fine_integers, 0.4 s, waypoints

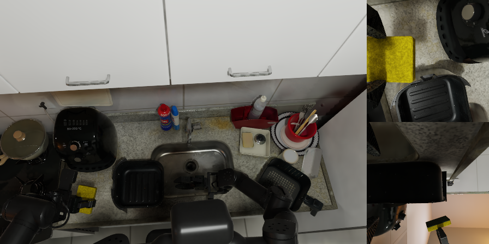R 319 86 58, 5 100 -4, 4 4 100, 94. L 239 443 225, 25 -8 -96, -24 -97 2, 65. Camera 40 38 1377, 42 -2 -91, -6 -100 0
31886,8636,5793,937,22570,21709,9373,23867,44257,22525,30438,-3712,4047,6476

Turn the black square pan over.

31853,9377,4273,433,22063,21791,9330,23863,44266,22520,30436,-3720,4044,5354
